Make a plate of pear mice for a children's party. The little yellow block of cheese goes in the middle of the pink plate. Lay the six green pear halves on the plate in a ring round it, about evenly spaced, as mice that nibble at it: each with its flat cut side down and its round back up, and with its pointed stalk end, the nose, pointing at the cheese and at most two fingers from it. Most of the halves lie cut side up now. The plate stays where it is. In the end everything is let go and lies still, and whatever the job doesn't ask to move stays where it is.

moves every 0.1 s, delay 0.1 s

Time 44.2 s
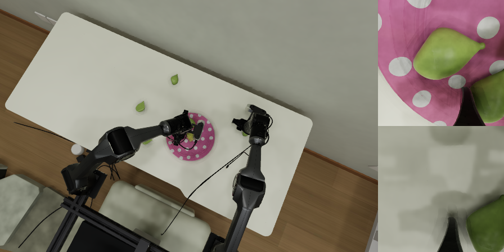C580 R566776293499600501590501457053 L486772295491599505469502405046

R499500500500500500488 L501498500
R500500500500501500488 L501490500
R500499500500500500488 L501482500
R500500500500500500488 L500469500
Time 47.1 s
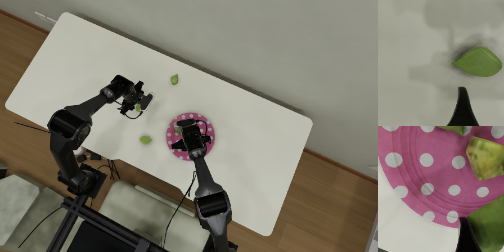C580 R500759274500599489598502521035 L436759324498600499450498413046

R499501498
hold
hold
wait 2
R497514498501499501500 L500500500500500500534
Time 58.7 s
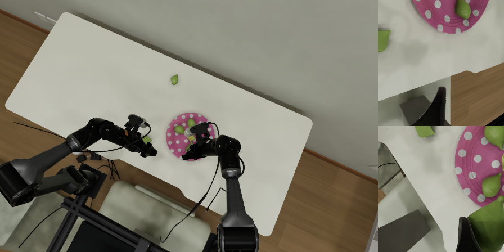C580 R501737271461592498576534555035 L454731270539590481583456465081

R517548519507463472500 L483555525505480529500
R517545519505463473500 L485553524508481526500
R517543519504465475500 L486550524510483523500
R515536517503469478500 L489543522510485518500
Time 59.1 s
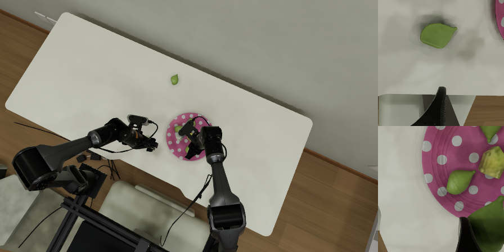C580 R504751276487599492556514582035 L447747275513599489597485479081

R514530514502473481500 L491537519509488514500
R511522512502479485500 L495528516508491509500
R509516510502484489500 L498522513507493506500
R507509508502491493500 L501512510506496502500
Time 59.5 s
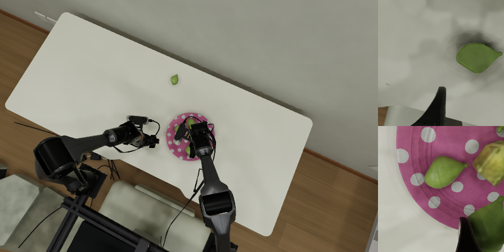C580 R507760279507599492532506594035 L443759279497600497600502491081

R505503506502495496500 L504505507504499500500
R504500504501498498500 L505500505503500499500
R503499503 L505500504
R503499502 L505499504
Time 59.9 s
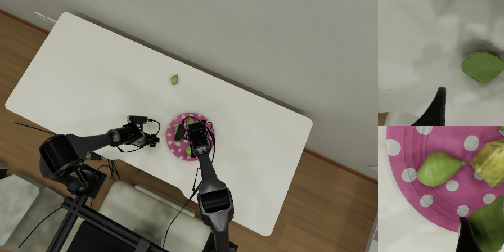C580 R507761280508599492530505595035 L443760280496600499600503492081

R503499501 L504500503
R503499501 L504499503
R502499500 L503500502
hold
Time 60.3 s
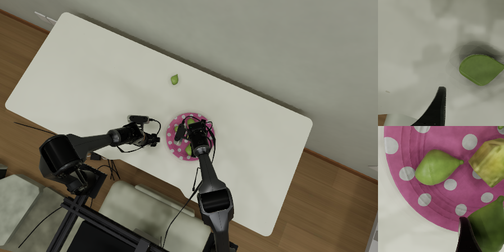C580 R508761280509599493529504596035 L444760281497600500600503492081

hold
hold
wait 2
R503513498 L501513505
R506527496 L503527509
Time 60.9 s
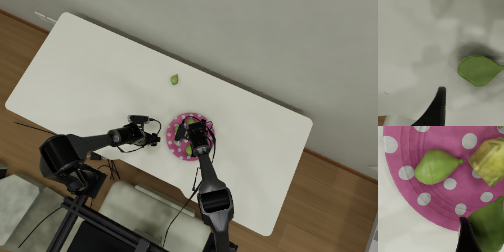C580 R508762280509599493529504596035 L445762281497600500600503492081

R505533496 L502532509
R504535497 L501530508500499499500
R504527498 L500522505
R503521499 L500517503
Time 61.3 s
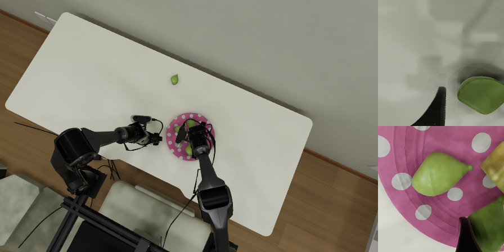C580 R508771279509599493528504596035 L445771283498600500600502492081

R503513499 L499509502
R502508499 L498504501
R503505498 L497501501
R503504498 L497501501
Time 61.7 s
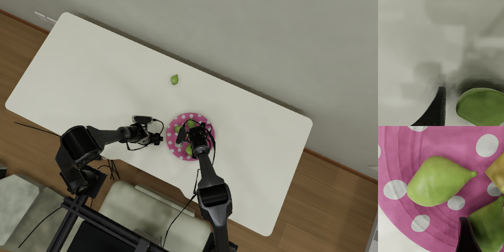C580 R508773279509599494528504596035 L446773283498600500600502492081

R503504498 L497501501
R503504498 L497501501
R502504499 L497501500
R501503499 L498500500
hold
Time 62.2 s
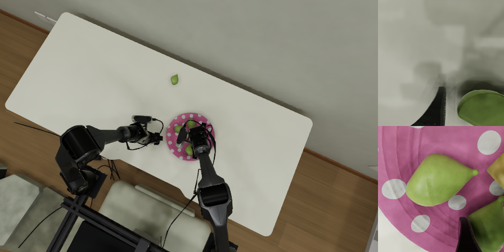C580 R509774279509599493529504596035 L445773284498600500600502493081

L498500499
hold
hold
hold
hold
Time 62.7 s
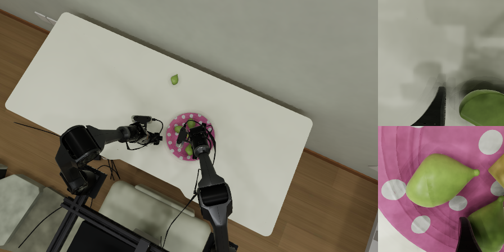C580 R509774279509599493529504596035 L445773283498600500600502493081

hold
R500499500500500499514 L500500500500500500494
R500499500500500499511 L500500500500500500494
R500500500500500500506 L500500500500500500488
L500500500500500500488
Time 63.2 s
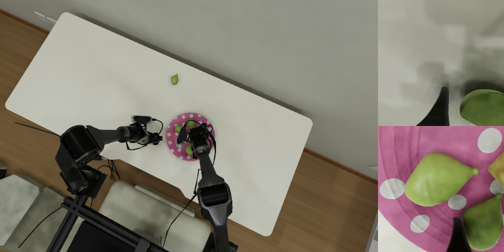C580 R509774279510599493529504596046 L445773283498600500600502493069

R499490500 L500500500500500500488
R498480500 L500500500500500500488
R497461499500502501500 L500500500500500500488
R496445498500505503500 L500500500500500500488
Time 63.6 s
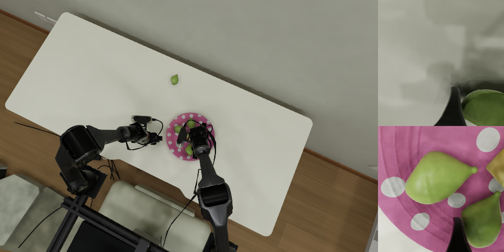C580 R509771279510599493529504596046 L445773283498600500600502493057

R493433494501514510500 L499488499500500500488
R490429490502523517500 L498476498500500500488
R489435485501531522500 L500456495500496498494
R489444481499534524500 L501441491498491496494
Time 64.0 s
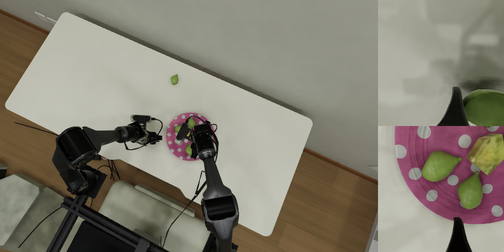C580 R507747277492600496552508585046 L445764284500600502600500495056

R488450479497534525500 L509434484493480489494
R487452479497533525500 L517433479489471483504
R487451480496533526500 L524436477486465478500
R487450480496533526500 L527440478483464476500
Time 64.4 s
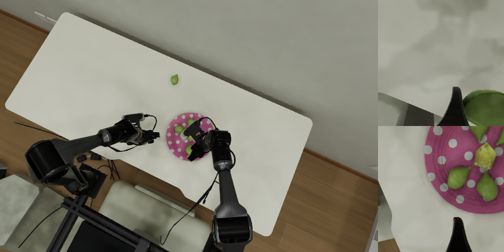C580 R505732271465594502576527559046 L450744277519598494595484526056

R487450481495532527500 L528442478480465476500
R486449481495531528500 L528442478478467476500
R486449482494530529500 L529440477475469476500
R486448481494529529500 L530439477474471476500
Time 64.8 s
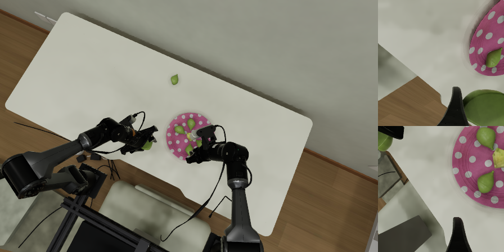C580 R502719265445582513581550531046 L457729271543589486575473560056

R487447481494528530500 L530438477471474476500
R487447481494527530500 L530436478469477476500
R487446482494526531500 L530435477467480477500
R487446482495525532500 L529433477466483477500
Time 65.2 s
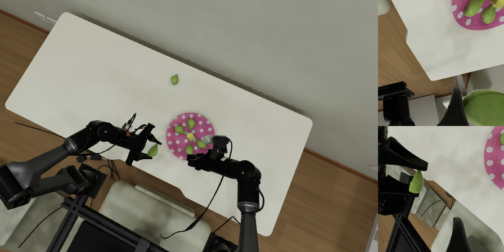C580 R499702258427561531564577497046 L467709263571566475545485588056

R488445481495523533500 L529432477464486477500
R489444481496521534500 L528431477463489478500
R490447483497518532500 L527433477464493479500
R490449483498515531500 L525435477464496480500
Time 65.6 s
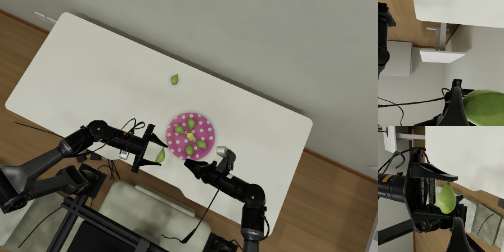C580 R496687253421537549531593480046 L476691257586538467530514594056

R491455485499511527500 L521442479469500483500
R492461486499508524500 L518449482472502486500
R494468489500505519500 L514460485478503489500
R495473490500503516500 L511469488482503491500
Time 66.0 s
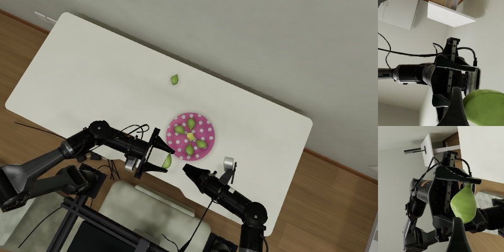C580 R493677250420519557505597475046 L482678252591516461532535588056

R496481493501501510500 L507479492489502494500
R497487495502500506500 L504485494493502496500
R498491496502499503500 L503489496496502497500
R498492496502499502500 L502491496497502498500
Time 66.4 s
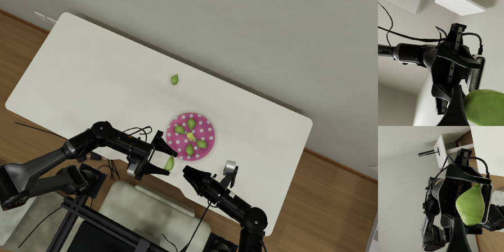C580 R493674249420515558500597475046 L483675252591511460533539586056

R498493496 L502492496498502498500
R498493496502499502500 L502492496498502498500
R498494497 L501493497498502498500
R499496498 L500496498
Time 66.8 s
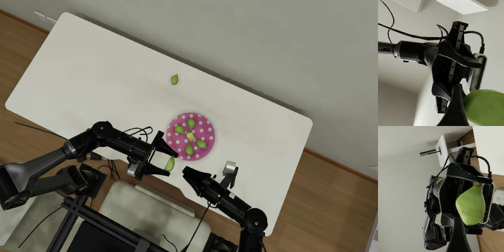C580 R492673248420513558498597476046 L483673251591509459535540585056

R499498499 L500498499
hold
hold
hold
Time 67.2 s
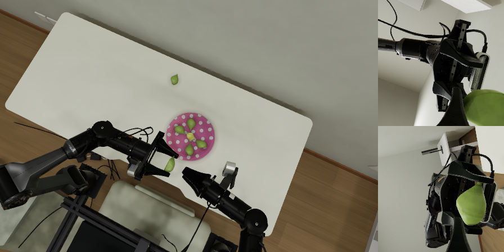C580 R492672248419512558498597476046 L483673251590509458535541584056

R488501506502496500512
R477502512504492500512
R473503516504493500506
R476503519503497500500
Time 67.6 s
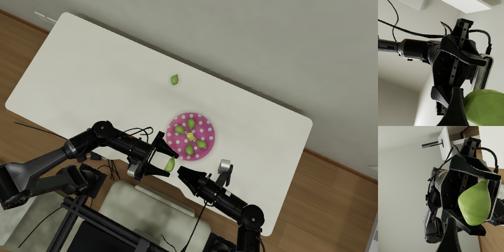C580 R486673250415510552499598479057 L483673251590509458535541584056

R483503518
R487502516
R493502512
R497502508
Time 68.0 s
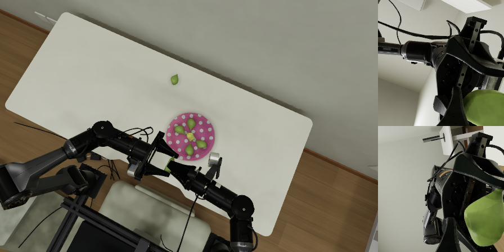C580 R481673253415509551498598480057 L483673251590509458535541584056

R500502506
R500502506
R500502506
R500502506
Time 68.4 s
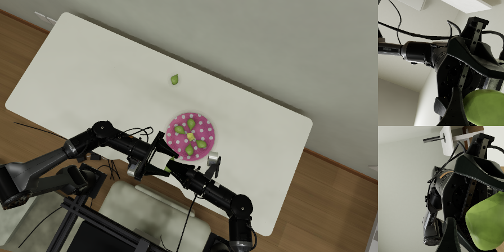C580 R481673254415509552498598480057 L483673251590509458535541584056

R500501505
R500501503
hold
hold
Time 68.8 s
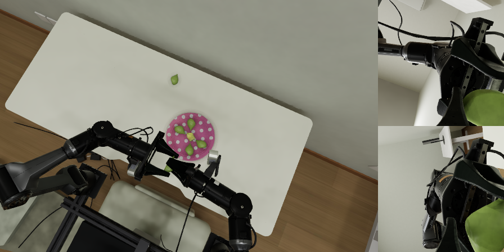C580 R481674255415510552499598480057 L483673251590509458535541584056

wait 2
R500499500500500500494
R500499500500500500494
R500500500500500500488
R500500499499500500488
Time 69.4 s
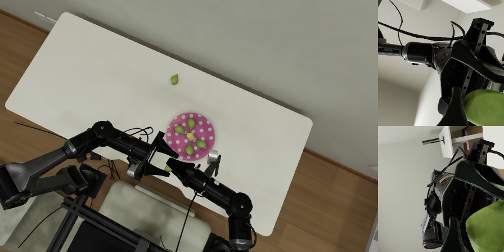C580 R481674255415510553499598480045 L483673251590509458535541584056

R500500499499500500488
R500501500499500500488
R500500499500500500488
R500500499500500500488
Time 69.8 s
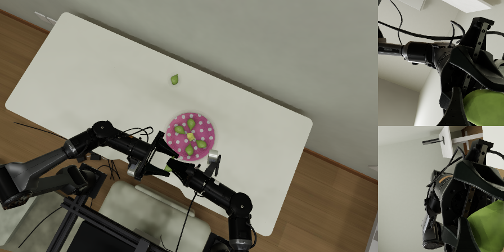C580 R481674255416510553499598480036 L483673251590509458535541584056

R500501499500500500488
R500501499500500500494
R500500499500500500494 L500500500500500500527
R500500499500500500494 L500500500500500500527
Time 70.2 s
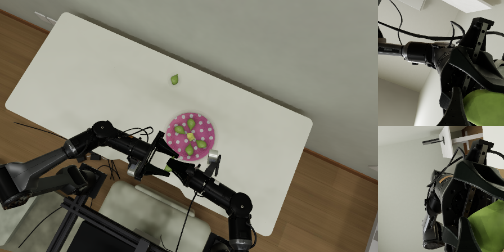C580 R481674255416510553499598480035 L483673251590509458535541584066

R500500499500500500504 L500500500500500500515
hold
R510501494500500499500 L491500504500499500500
R520501488501500497500 L482499508500498501500
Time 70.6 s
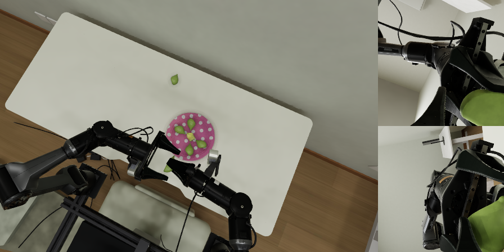C580 R483674254416510553499598480035 L482673252591508459535541584081

R524513493506496486500 L471505519506496503500
R523526499511492475500 L465510527511494505500
R518537509516487467500 L474525536521496509500
R514545518518483463500 L487537543529499513500
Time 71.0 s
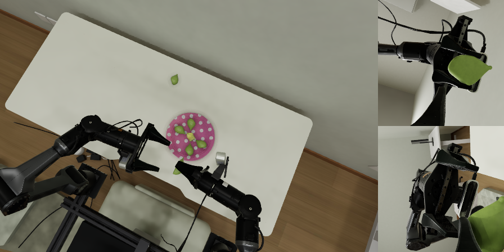C580 R490682255416527548527596493035 L474677262592519466527532591081

R512547521519478462500 L496544548535504515500
R511548522520476462500 L500548552536507516500
R511547521521473463500 L501550553536510516500
R510547521521470464500 L501550554536512516500
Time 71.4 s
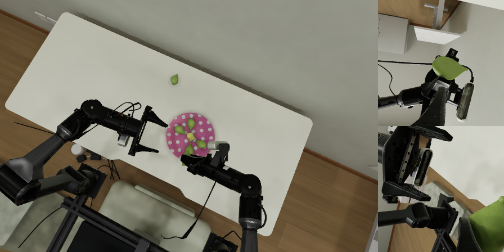C580 R494695262421549536558579519035 L474690276585543469532505594081

R511546522520469465500 L501549556536515516500
R511546523520468466500 L501548556536517516500
R512546523519466468500 L501547556536519516500
R512546524519465469500 L501547556536520515500
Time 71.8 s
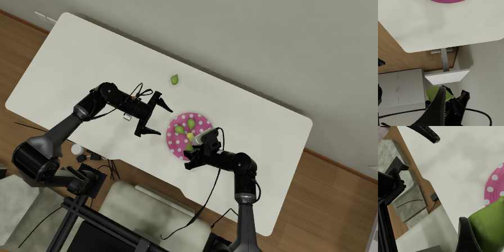C580 R497712270434573519566543562035 L474709295567570474555476580081

R512545523518463470500 L501546556535522515500
R513545523517462470500 L502545555534524515500
R513544524516461471500 L502544555533525516500
R513544525515460472500 L502543555532526516500
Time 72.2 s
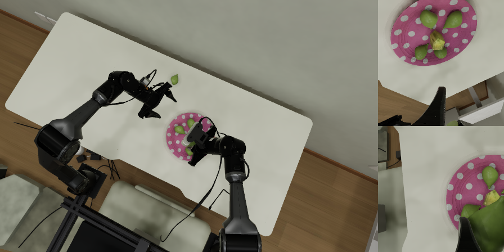C580 R499727276454589508539512591035 L474725313548587485579465551081

R513543525514459472500 L503542556532527516500
R513543525513458473500 L503542556531528517500
R514543526511457473500 L503541556530529518500
R514542526509457474500 L503540556529529518500
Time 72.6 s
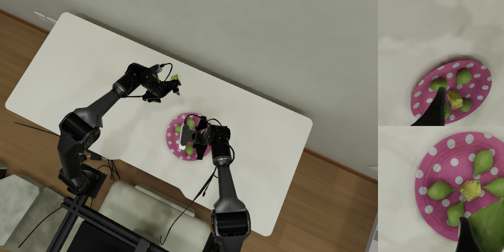C580 R502741283479598503492495600035 L475740330527596500595473513081

R513541525507458474500 L504536553527528517500
R513538524506460475500 L504532550525526516500
R511533522504465479500 L504526543522522514500
R510528520503469482500 L505520537519519511500
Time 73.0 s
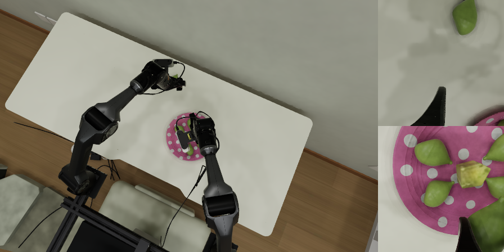C580 R504755288502600503449498586035 L475753343512598516598491481081

R509521516502476486500 L505513530515515508500
R508516514502481488500 L505508525513513506500
R505508510502489493500 L505501517509508503500
R503503507502494496500 L505497511507505501500
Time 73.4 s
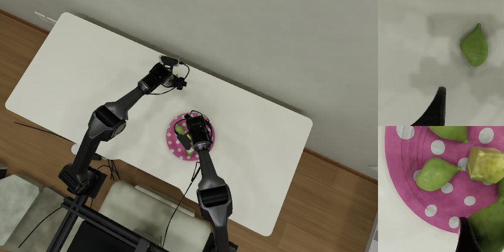C580 R506760290511599505434504575035 L475758349507597523595500470081

R502500505502497498500 L506494507505503500500
R501500505 L506493506505503499500
R501500504 L505494506504503499500
R501500504 L505494505504502499500
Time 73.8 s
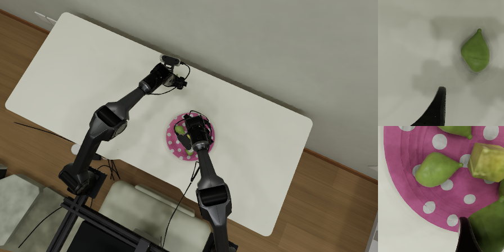C580 R506760291512599506433504574035 L476758350508597525595500469081

R501500503 L504494504503502499500
R501500502 L503496503
L502496502
L501497502
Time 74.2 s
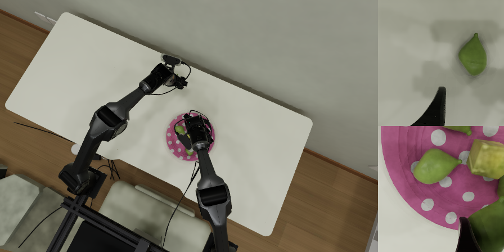C580 R506760291513599507432504573035 L476758351508596526595501467081

L500497501
L500498501
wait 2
R505514502499501499500 L503514512502499500494
R510528503 L506529523503498499494
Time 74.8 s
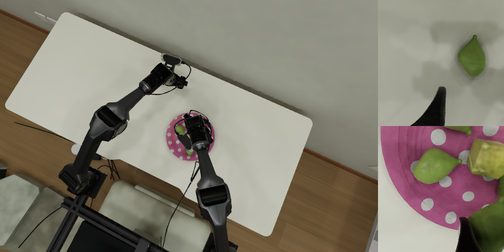C580 R506761292513599507432504573035 L477757352509596528594500467079

R510534502 L506539523502498500488
R508534501 L501545518500499501488
R507526499 L497537510498499501488
R506520498 L495527505498499502492
